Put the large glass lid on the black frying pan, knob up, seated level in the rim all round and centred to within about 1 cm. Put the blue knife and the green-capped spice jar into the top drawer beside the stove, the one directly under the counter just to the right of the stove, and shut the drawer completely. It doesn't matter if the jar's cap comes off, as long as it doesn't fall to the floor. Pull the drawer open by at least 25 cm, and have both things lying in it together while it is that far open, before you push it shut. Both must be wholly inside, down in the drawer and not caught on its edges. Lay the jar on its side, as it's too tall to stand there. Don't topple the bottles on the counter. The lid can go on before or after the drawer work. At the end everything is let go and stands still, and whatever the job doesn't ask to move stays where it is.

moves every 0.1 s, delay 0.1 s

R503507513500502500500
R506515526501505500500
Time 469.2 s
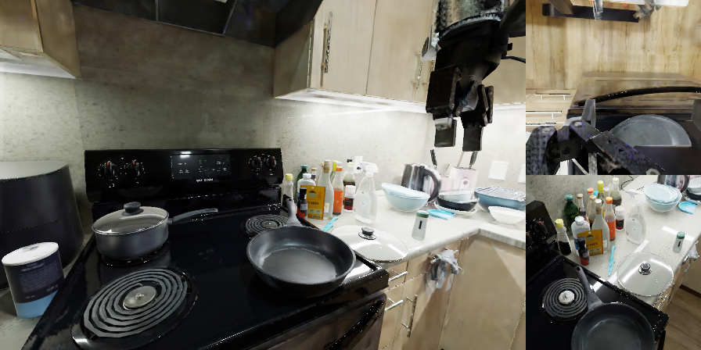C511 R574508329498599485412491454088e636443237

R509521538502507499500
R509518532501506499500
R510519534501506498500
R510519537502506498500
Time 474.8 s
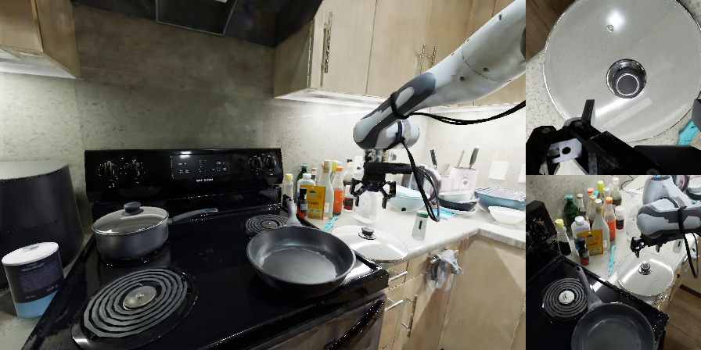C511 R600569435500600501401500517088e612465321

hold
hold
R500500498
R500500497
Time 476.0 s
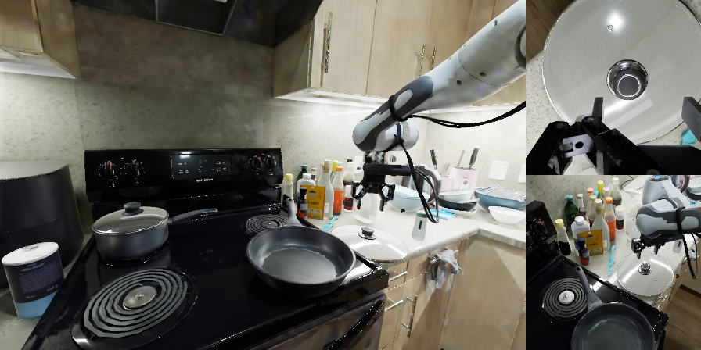C511 R601573435500600498402500518070e611468324

R505546509
R503538509
R501528509503498500500
R500521508503498501500
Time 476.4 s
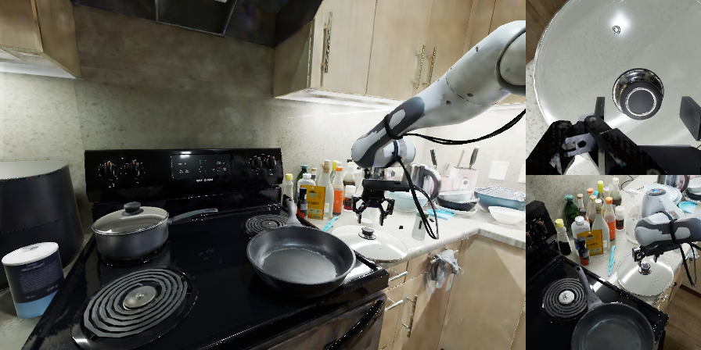C511 R603586435501600497402501519070e611473327

R499516508503498501500
R499514508503498501500
R499513508503498501500
R499513508503498501500
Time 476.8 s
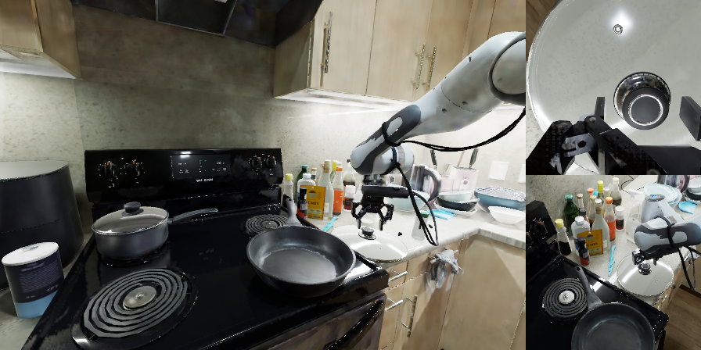C511 R603590435501600497402501520070e611475329

R498513507503498501500
R498513507503498501500
R498511507504498501500
R498507507504498501500
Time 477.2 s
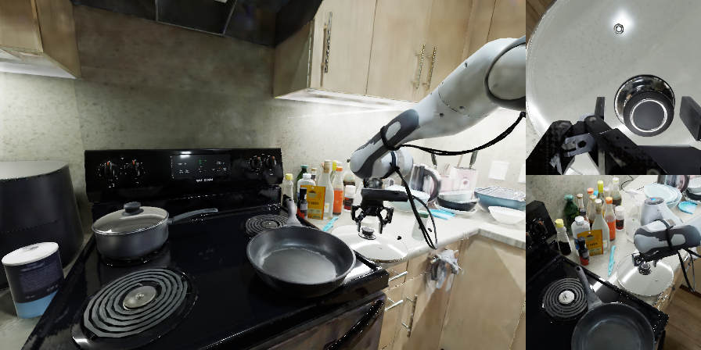C511 R603593436501600497402502520070e610476330

R498505507503498501500
R498503506503498501500
R498502506503498501500
R498502506503498501460
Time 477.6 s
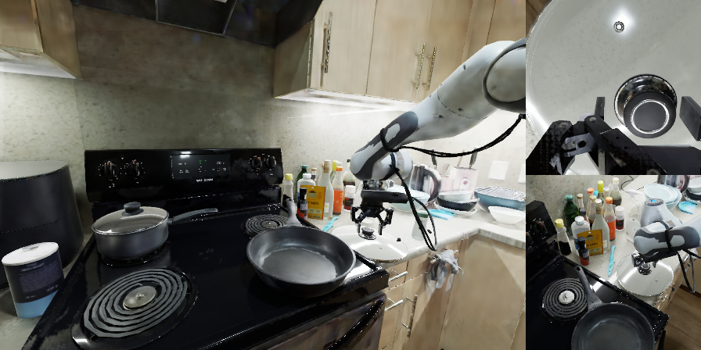C511 R603594436501600498402501520070e610477330

R498503504502498501460
R499503502501498501460
R499502501501499501460
R500501500500499501460
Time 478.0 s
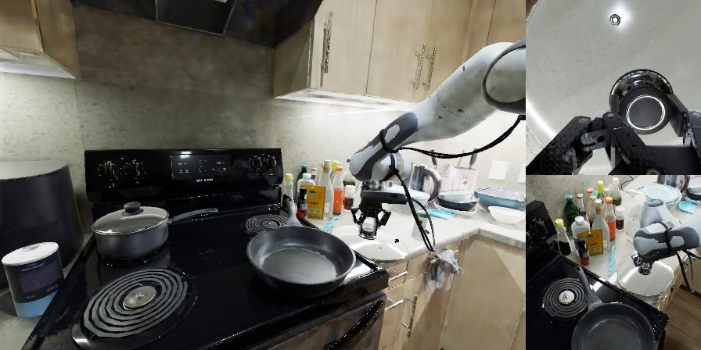C511 R602594437500600499402500518047e610477330

R500501499500500500460
R500501499500500500460
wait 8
R500476499
R500452499
R500428499
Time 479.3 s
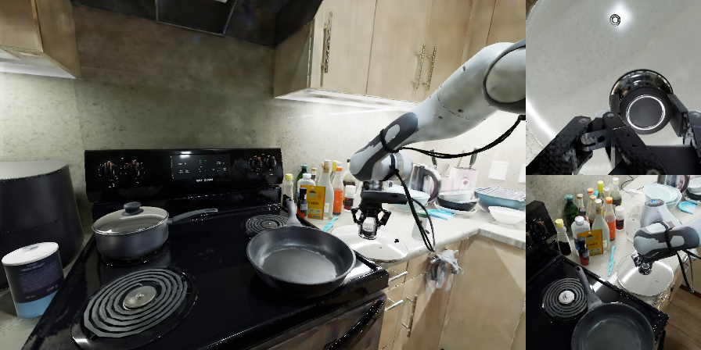C511 R602594438500600500402500518047e611476330

R499407497
R501419494
R496419486
R492422480
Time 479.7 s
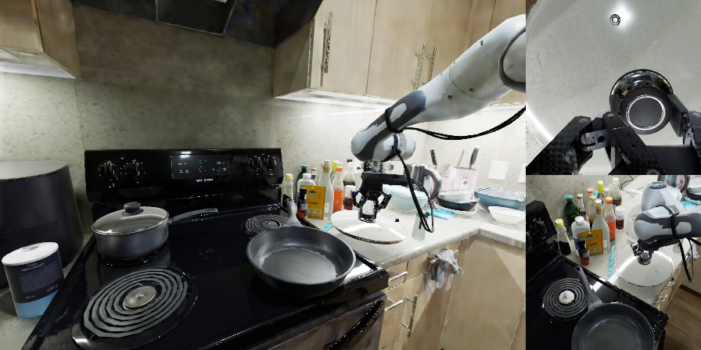C511 R601576440498600502402498518047e611470326

R478427468498500497490
R464429459498501497490
R471447463498502497490
R472463459498502497490
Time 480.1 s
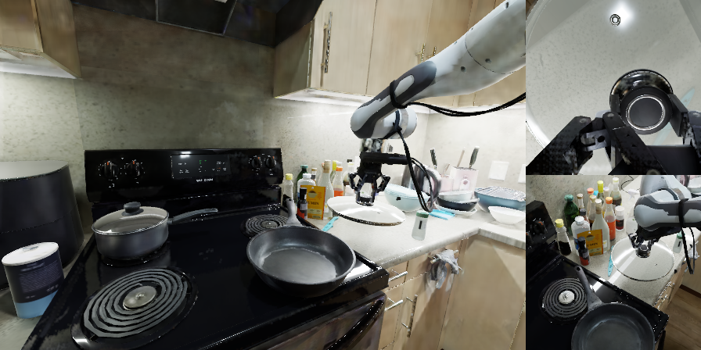C511 R593559435497600501401497516047e611463319

R476475458498503497490
R475481456498503496490
R481482463499503496490
R478482463500503497490
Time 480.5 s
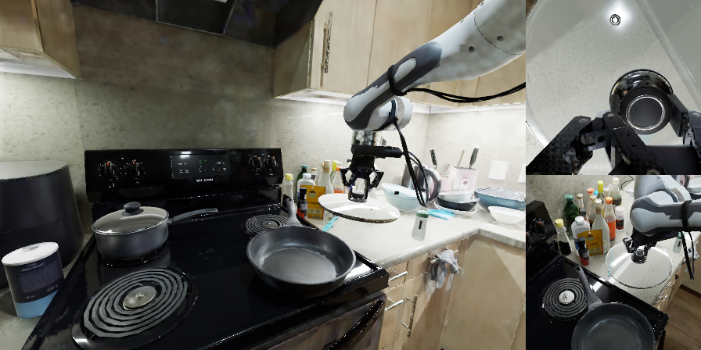C511 R583555427497600500401497515047e609458313

R476482463501503497490
R473483462501503497490
R478483467501503497490
R477483467502503497490
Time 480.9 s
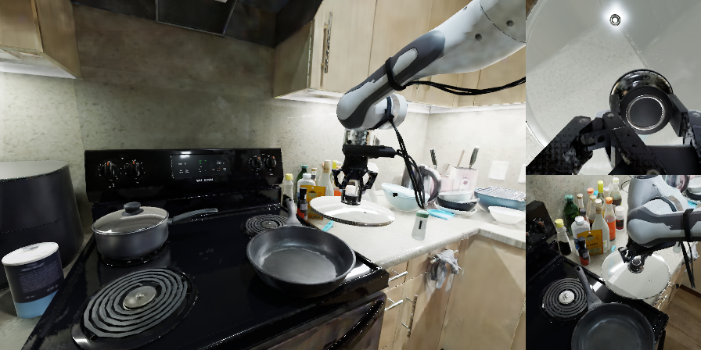C511 R574555418498600498401498515047e607455309

R476483466502503498490
R474484464502503498490
R479484469502503498490
R478484468502503497490
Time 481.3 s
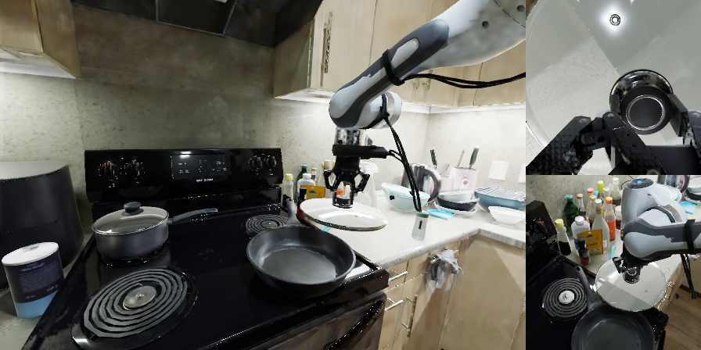C511 R564555410498600498401498515047e606453305

R477484467503503497490
R474484465503503497490
R480484470503503498490
R479484469502503498490
